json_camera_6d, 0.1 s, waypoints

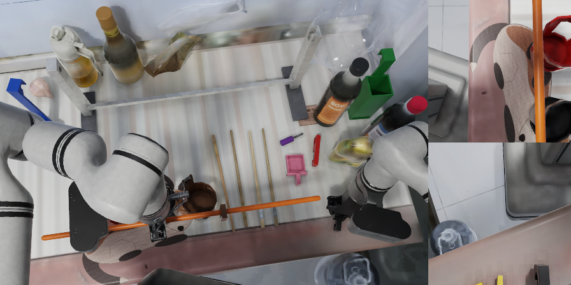R 283 165 860, -3 50 86, -98 -20 7, 10. L -101 145 705, -5 35 93, -15 -93 34, 10. Camera 892, 0 -31 -95
{"right": {"position": [0.283, 0.165, 0.860], "rotation": [-0.207, 0.842, -0.498, -0.978, -0.196, 0.075], "gripper": 0.010}, "left": {"position": [-0.101, 0.145, 0.705], "rotation": [-0.988, 0.119, -0.097, -0.146, -0.928, 0.343], "gripper": 0.010}}

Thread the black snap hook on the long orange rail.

{"right": {"position": [0.278, 0.145, 0.814], "rotation": [-0.467, 0.761, -0.450, -0.884, -0.419, 0.208], "gripper": 0.000}, "left": {"position": [-0.101, 0.144, 0.705], "rotation": [-0.989, 0.114, -0.094, -0.140, -0.927, 0.349], "gripper": 0.000}}
